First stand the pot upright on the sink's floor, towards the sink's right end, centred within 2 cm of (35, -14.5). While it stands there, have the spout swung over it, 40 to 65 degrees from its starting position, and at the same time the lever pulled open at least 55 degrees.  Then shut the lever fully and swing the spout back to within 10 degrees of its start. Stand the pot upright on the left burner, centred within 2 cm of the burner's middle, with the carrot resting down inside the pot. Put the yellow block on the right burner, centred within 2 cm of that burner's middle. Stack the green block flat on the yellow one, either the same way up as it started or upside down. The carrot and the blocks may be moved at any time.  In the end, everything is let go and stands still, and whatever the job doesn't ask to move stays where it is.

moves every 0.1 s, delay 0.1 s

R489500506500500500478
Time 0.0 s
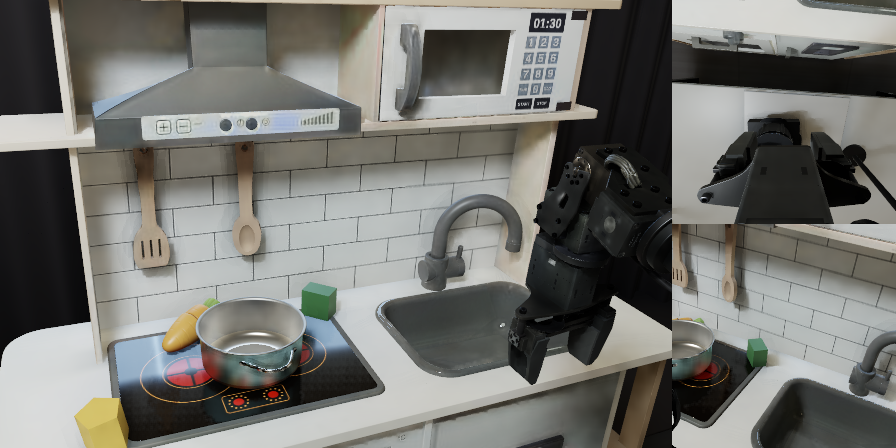C522 R545576354499600508410502456051

R477501511500499501479
R467502515500495501488
R463504516500494501500
R466505514500494501500
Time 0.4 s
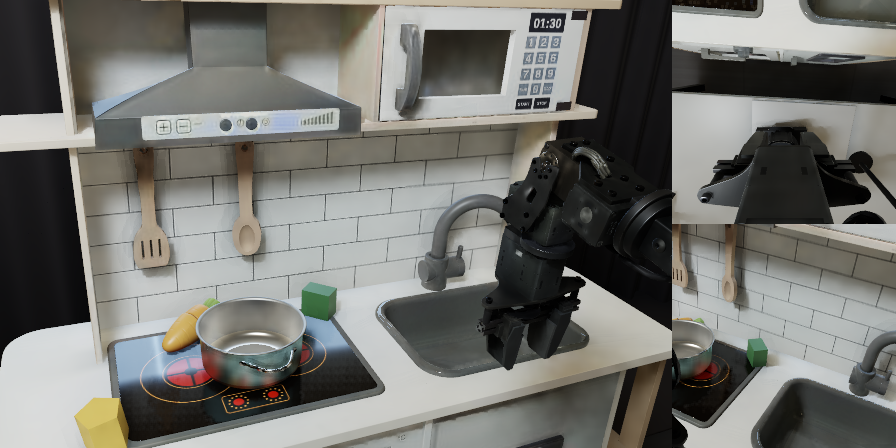C522 R538575358497600508410501456031

R466506513501493501500
R463505514502494501500
R463506514501494501500
R462507513501493501500
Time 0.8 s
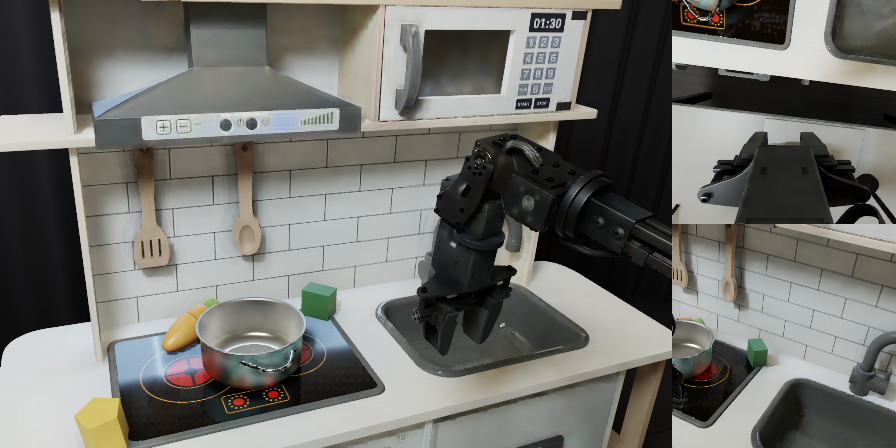C522 R524576364493599511414500449031

R462507514501494501500
R463506512502494501500
R463507513502494501500
R462508513501494501500
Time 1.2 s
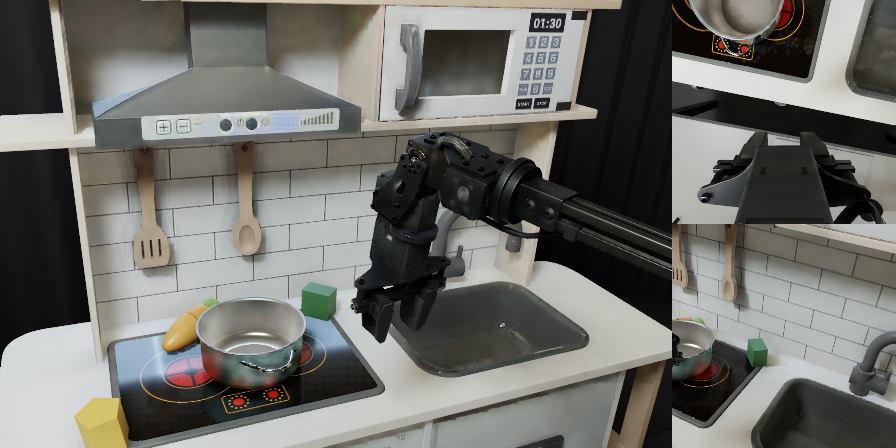C522 R511577370490598515418500443031

R463508512501494501500
R463509512501494501500
R461509512502494501500
R462509512502494501500
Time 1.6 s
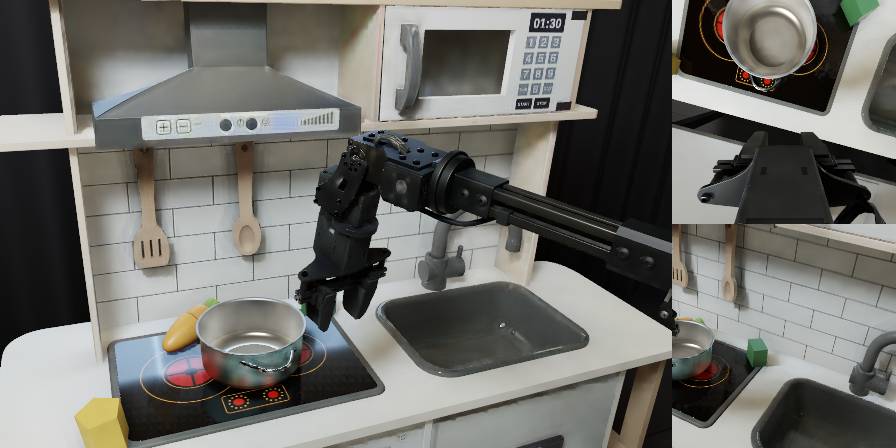C522 R498578376486597517422500438031

R462510511501494501500
R462510512501494501500
R463511511502494501500
R463513511502494501500
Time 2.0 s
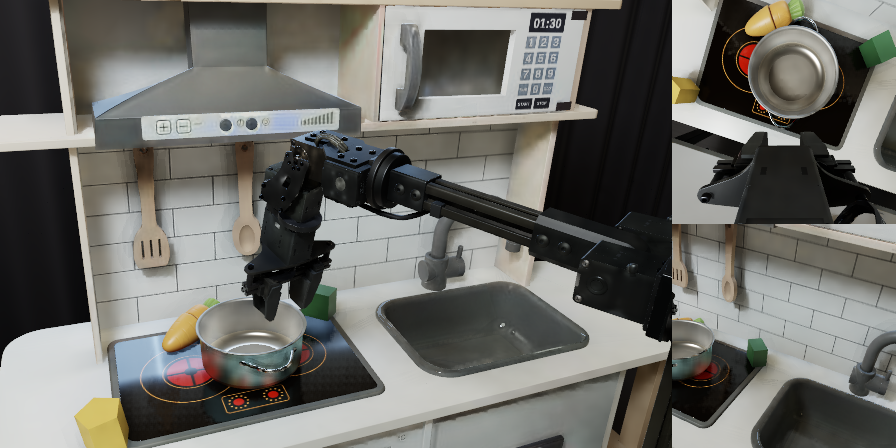C522 R487579381482597519425499434031

R464513509501494501500
R467514508501495501500
R476512505500496500500
R481512502500497500500
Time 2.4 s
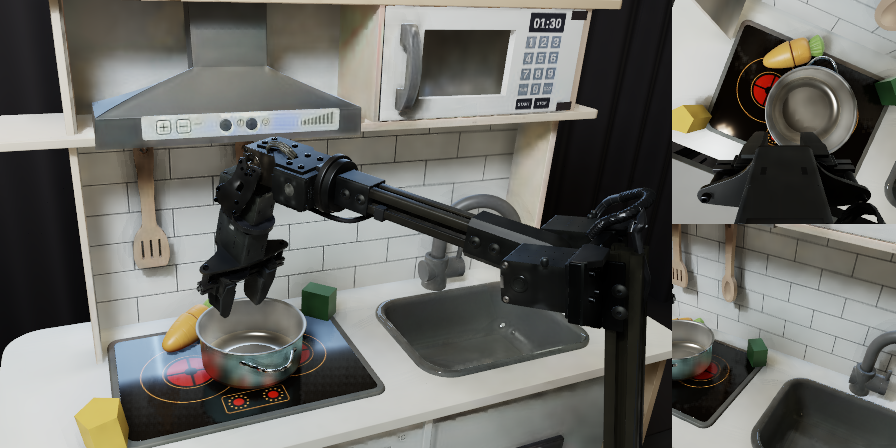C522 R475582386479596521429500429031

R483513501500497500500
R484513500
R486512500
R490509499500498500500
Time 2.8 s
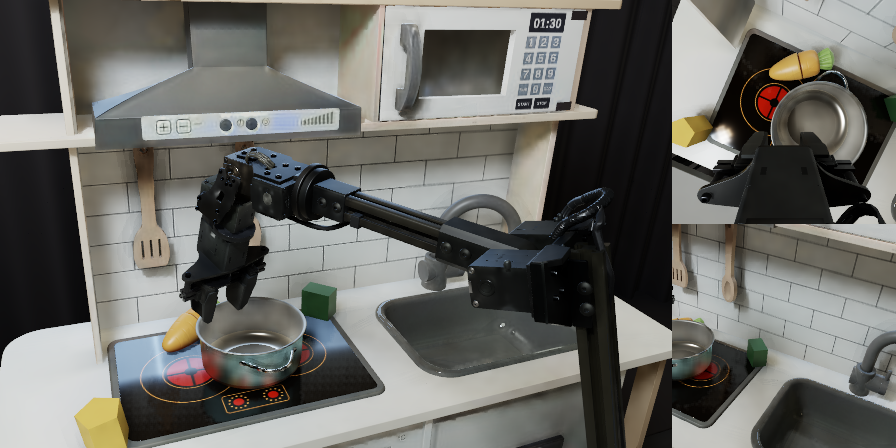C522 R470585388479595521431500428031

R493509497
R494510496
R495511496
R495512496
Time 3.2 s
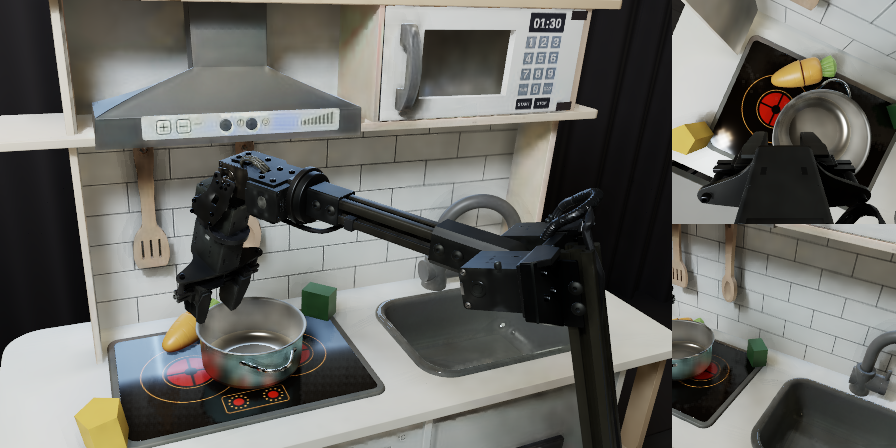C522 R469586389476595522432500427031

R496512495
R496510495
R496507496
R496505496
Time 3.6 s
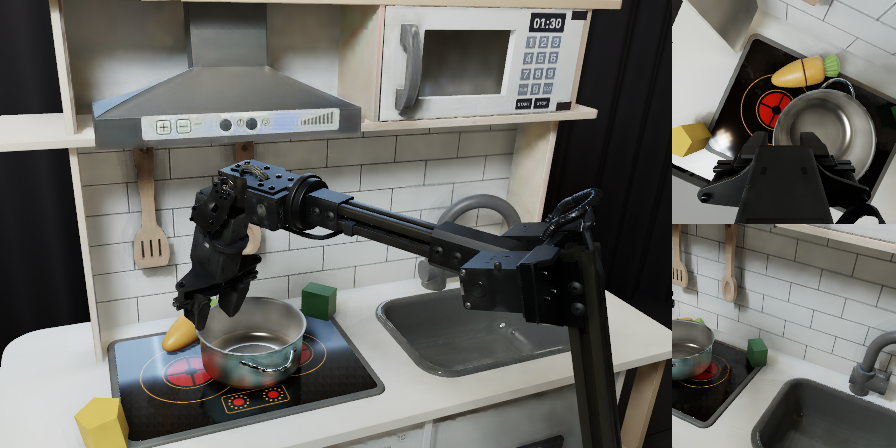C522 R469588389476595522432500427031

R496506496
R496505496
R497505497
R498502499
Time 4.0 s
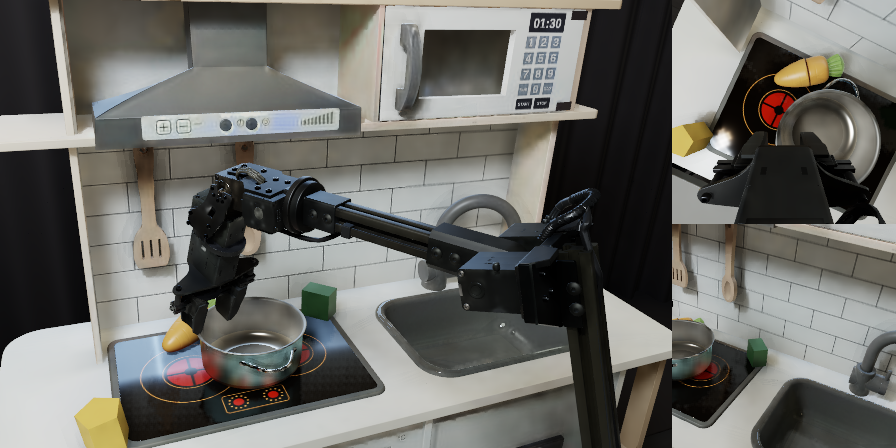C522 R468588388476595522433500426031

hold
hold
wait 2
R500507499
R499514499
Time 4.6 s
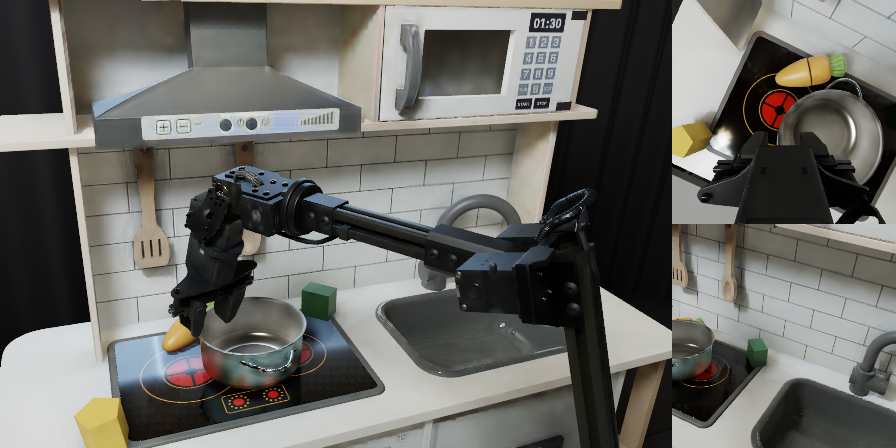C522 R468589388476595522433500426031

R499517499
R500515500
R501509499
R501508499
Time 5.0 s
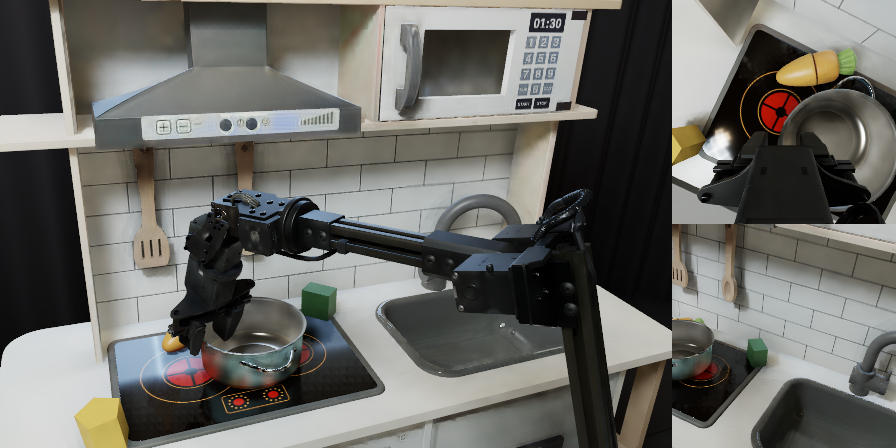C522 R467595388477595522433500426031

R500508500
R500509500
R500506500
R501506500
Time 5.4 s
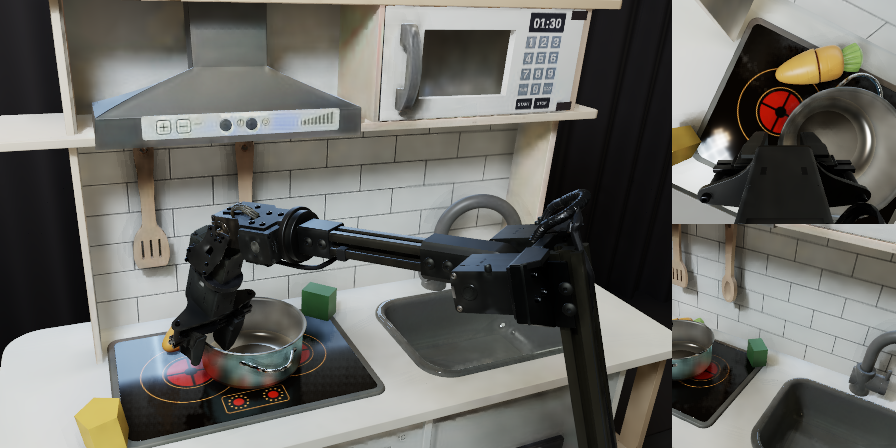C522 R467598388476595522433500426031

R501507500
R501508500
R500508501
R500505501
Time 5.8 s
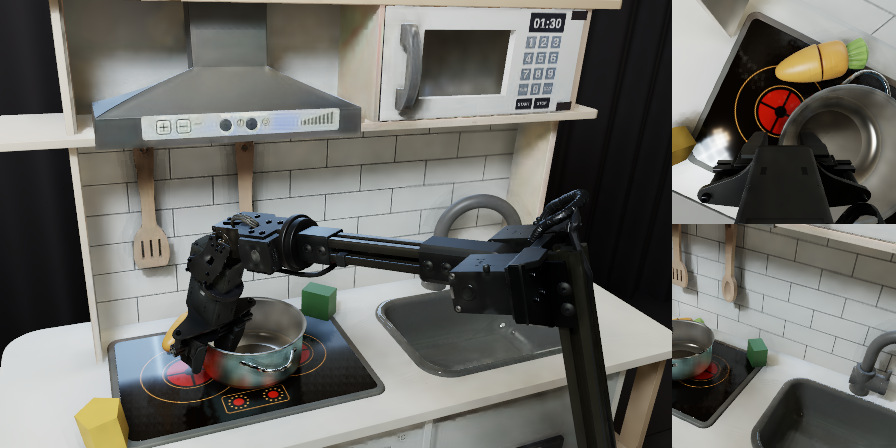C522 R467600388476595522433500426031

R501502501
hold
hold
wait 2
R500500500500500501469
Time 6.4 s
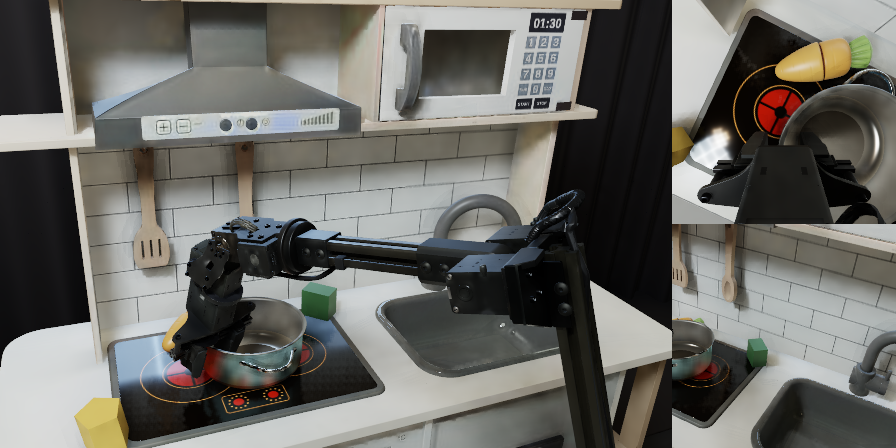C522 R467601388477595521433500426031

R500499500500500501469
R501500500500500500482
R501501500499501500491
R500501500499501500492
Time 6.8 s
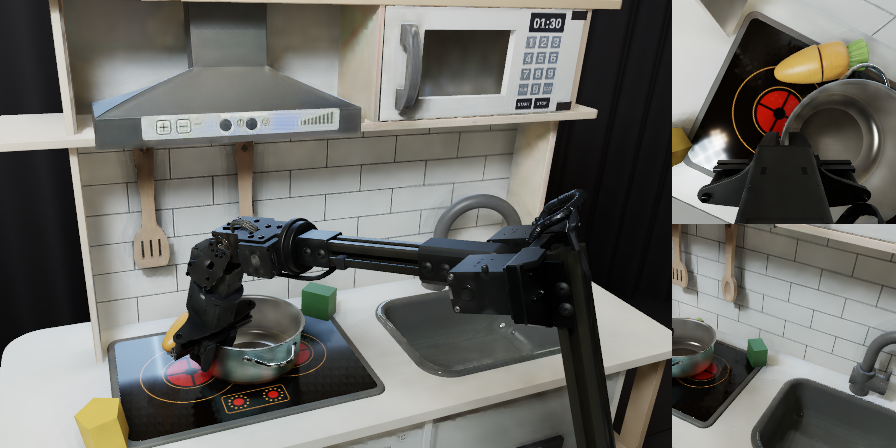C522 R467601389476594523434501425009

R500501499499500500492
R501488500
R501476500
R506478503500502500492
R510484506501504500492
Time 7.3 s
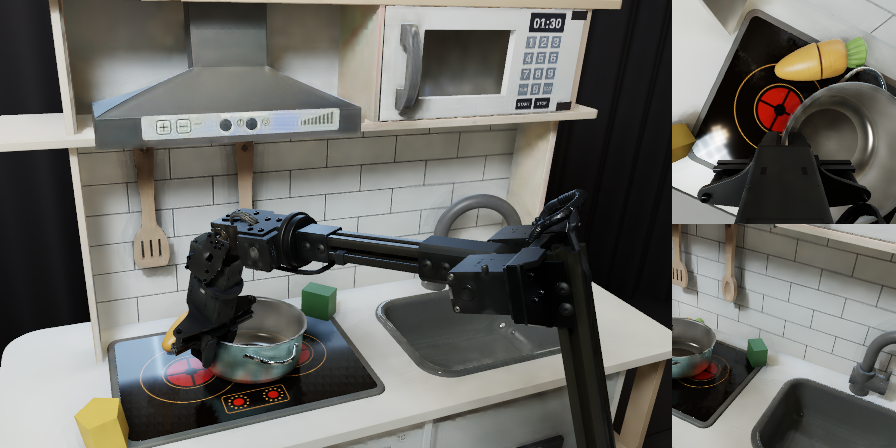C522 R468599388478595521433501425008

R522486509501508500493
R533486512502512500493
R529488513502511500493
R531490516503511499493
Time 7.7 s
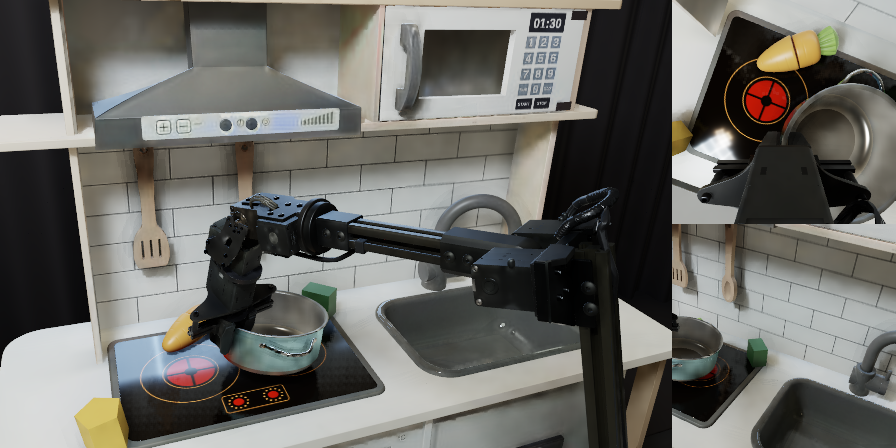C522 R474595389480595522426500433007

R535491516502513499493
R534491516503513499493
R536491518503514499493
R537492519503514499493
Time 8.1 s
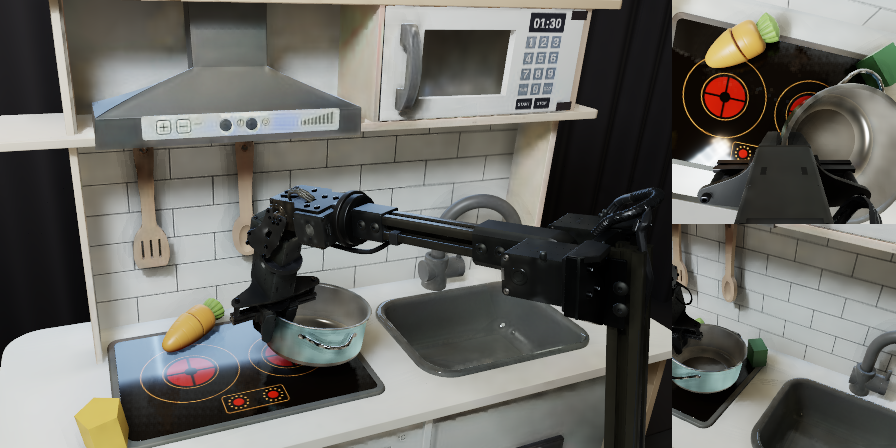C522 R486595394486596525415502447007

R534492518503512499493
R534493520503512500493
R536495522502513499493
R534495521502513499493
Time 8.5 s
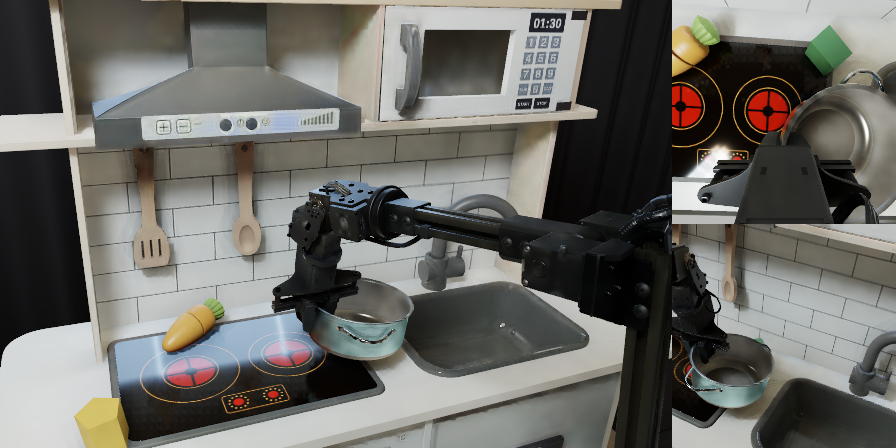C522 R498595401492596528408503461007

R532495524503513499493
R533495526503513498493
R531496523502511498493
R533499522501512498493
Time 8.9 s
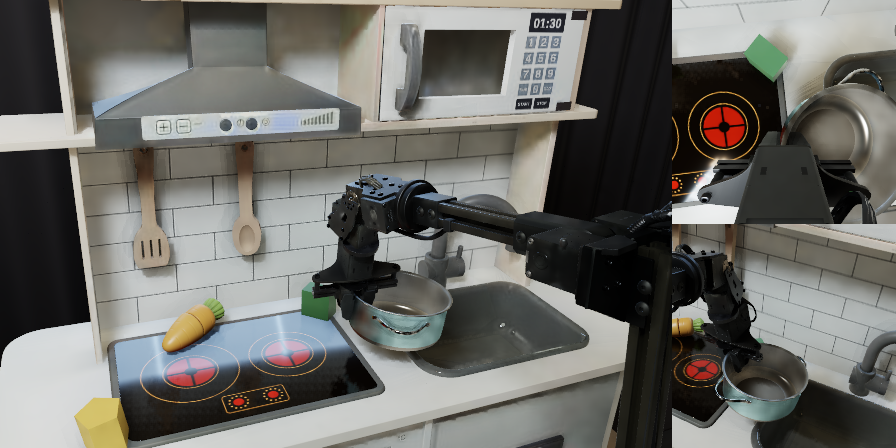C522 R508595407497596529403505475007

R535499524502513498493
R533499522501512498493
R533502523501513498493
R533505524501514497493
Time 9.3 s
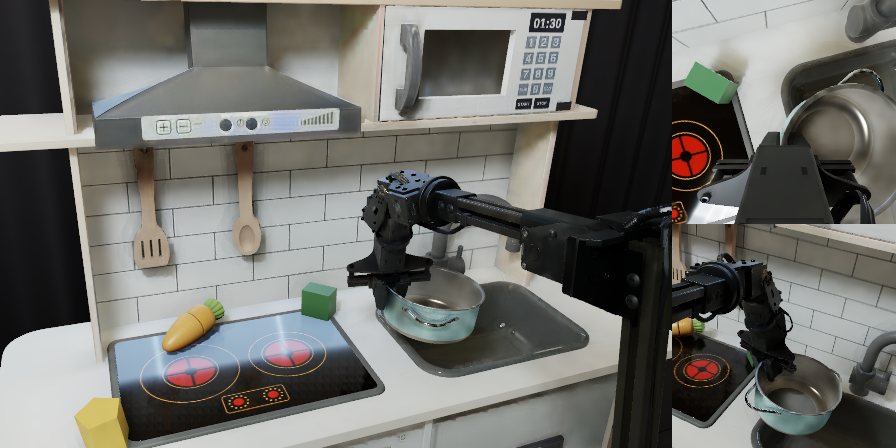C522 R519596415503595530400505492007

R531505521501512497493
R530510520501512498493
R530515520502513498493
R528515518501512497493
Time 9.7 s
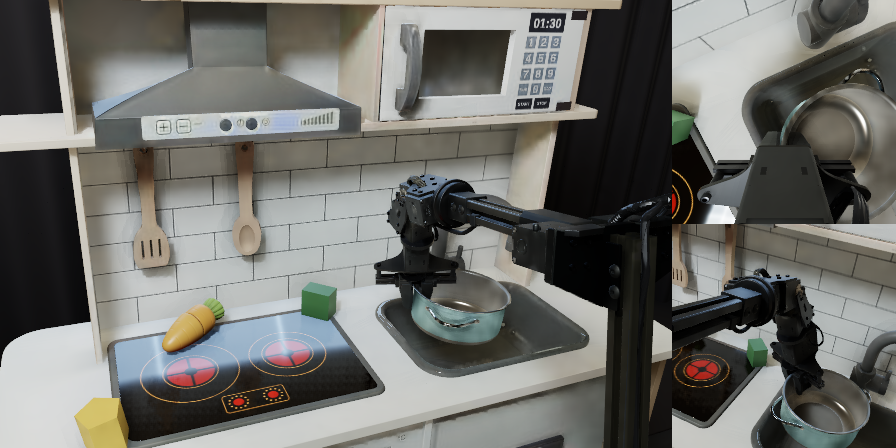C522 R530601422510596527401508509007

R527517518502511498493
R526518517502511498493
R525517515502511498493
R517509510501506498493
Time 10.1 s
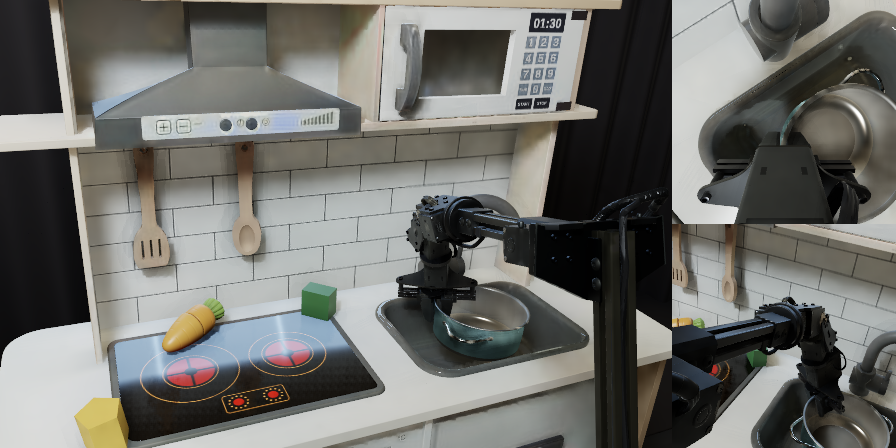C522 R538609427516595525403510524007

R513508507502503499493
R511509505503503499493
R511511504502503498493
R510509503
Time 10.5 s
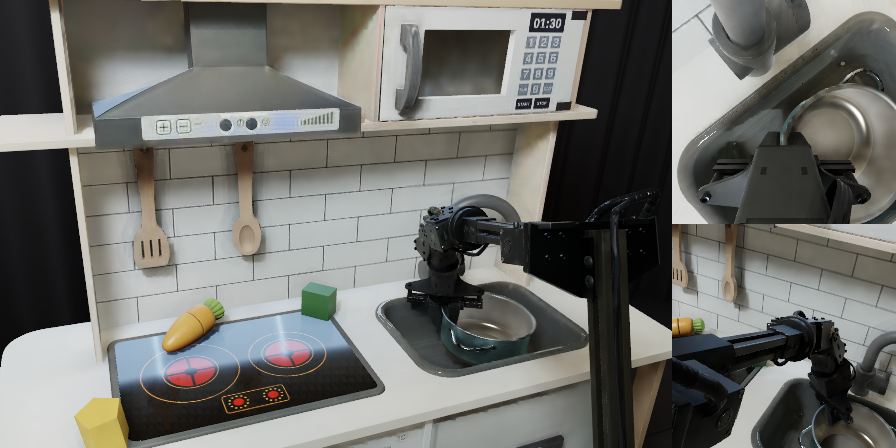C522 R540612429517595527405509529007

R509507503501502499493
R508503503
R507503502
R506504503
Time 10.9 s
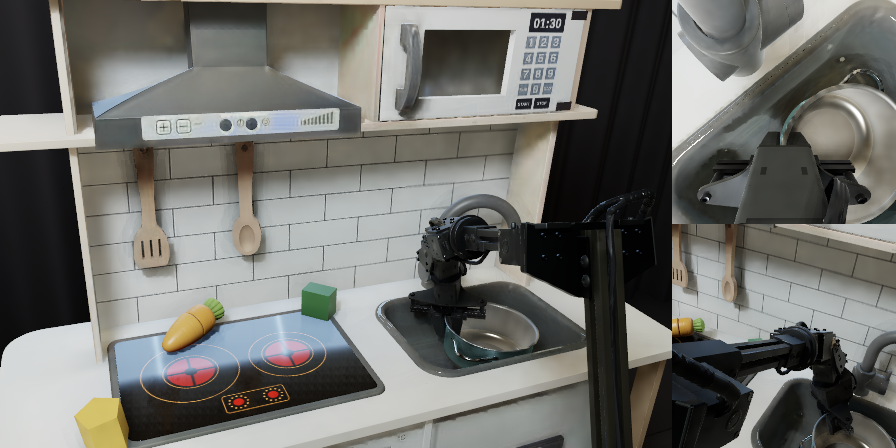C522 R541615429518595526405509530007

R506505503
R506506503
R506503502
R505502502
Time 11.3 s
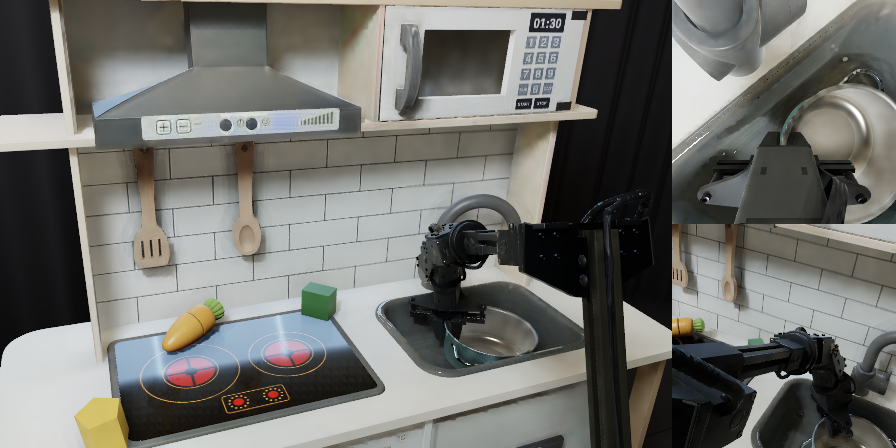C522 R541617430518595527405509530007

R505501502
R505501502
R505501501
R505501502
R504501501
R503501501
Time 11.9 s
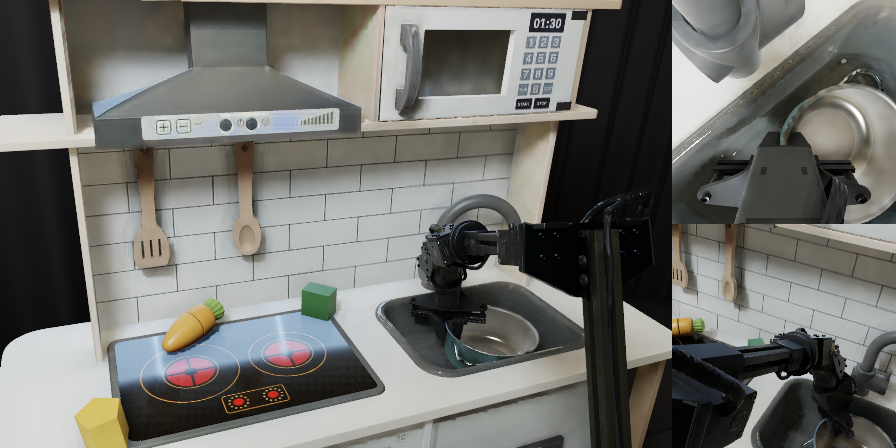C522 R541617430518594528405510530007

R502501501
hold
hold
hold
R500500500500500500519
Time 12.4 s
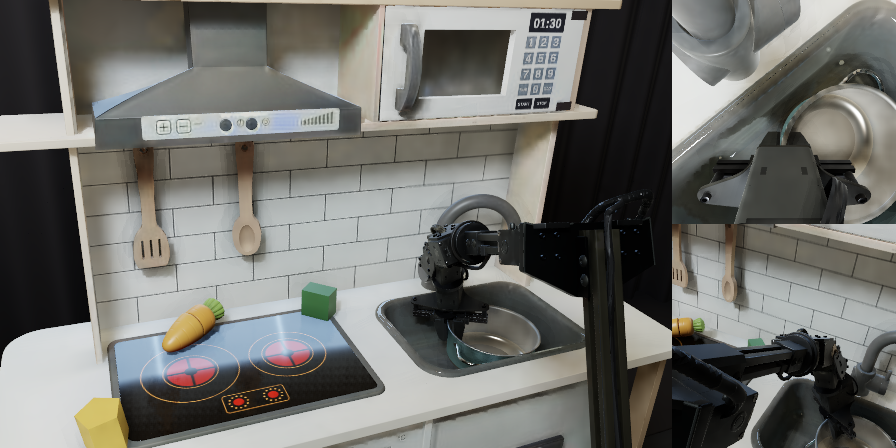C522 R542617430519594528405510530007

R500500500500500500519
R500501499499500499515
R498498500
R499498500
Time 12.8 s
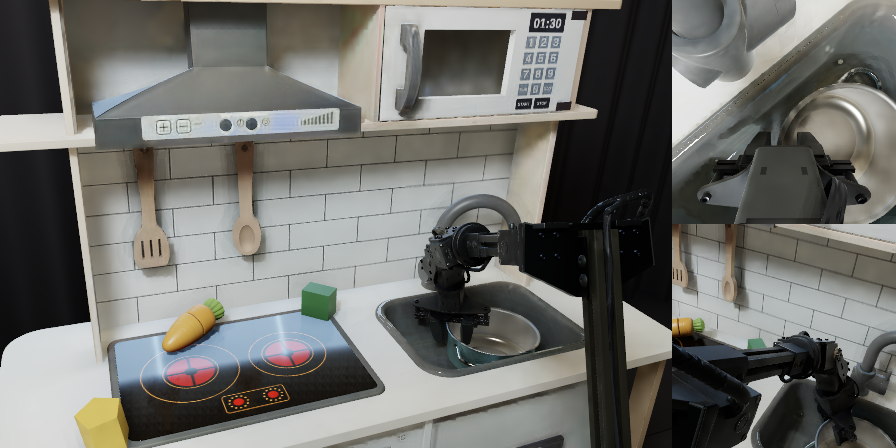C522 R543618430519594527405510531025

R499498500
R499499500
R498482500
R496466500
R497457502503498501500
R499454504506496501500
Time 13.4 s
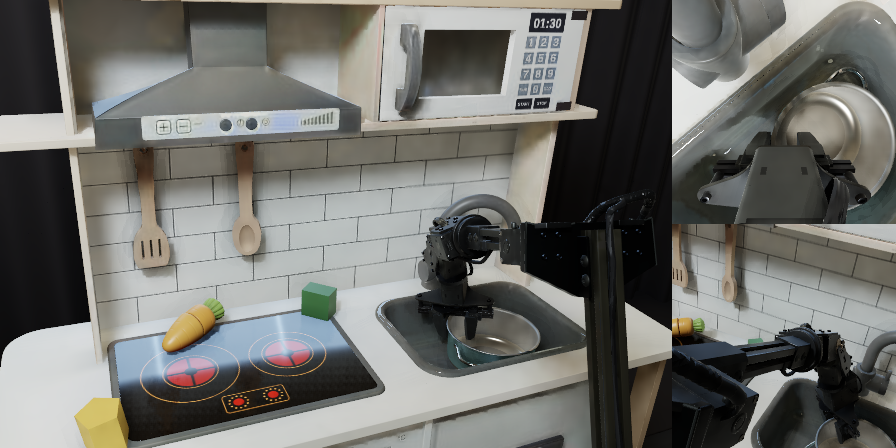C522 R544613429521595525406513531025

R502467505510492501500
R503479507514488502500
R505484509516487502500
R509488507515488501500
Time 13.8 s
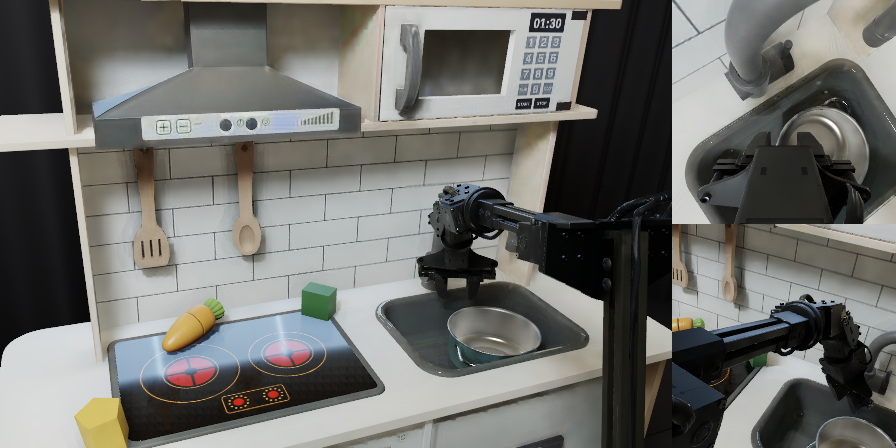C522 R543601433514589544402508516025

R511488508516488501500
R511488508515488502500
R511488508515488502500
R512489509516489501500
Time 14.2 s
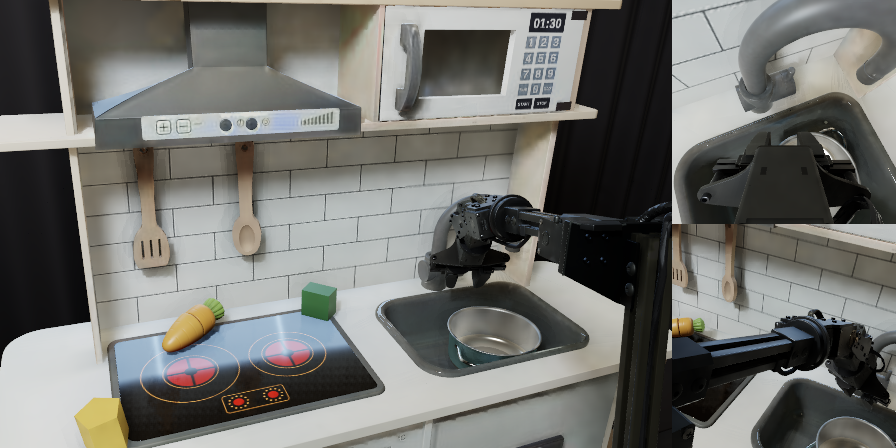C522 R546598437502578563400506496025

R512490509516489501500
R512490509515489501500
R513492511515490501500
R512495513515490502500
